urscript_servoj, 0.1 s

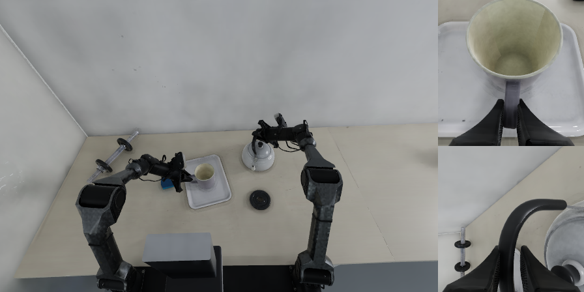R joints -7 128 -103 66 55 -13, 558 -201 157, 49 67 -55, -19 -54 -82, 20. L joints -8 113 -68 -55 47 108, 386 117 78, 16 -62 -77, -97 -24 -1, 12. Camera -83 -31 887, 62 1 -78, -2 -100 -3
servoj([-0.1171, 2.2396, -1.7891, 1.1462, 0.9552, -0.2348]) # right
rq_move(204) # right
servoj([-0.1390, 1.9802, -1.1870, -0.9646, 0.8194, 1.8925]) # left
rq_move(223) # left

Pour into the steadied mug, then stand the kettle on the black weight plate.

servoj([-0.1200, 2.2385, -1.7835, 1.1598, 0.9567, -0.3465]) # right
rq_move(213) # right
rq_move(230) # left
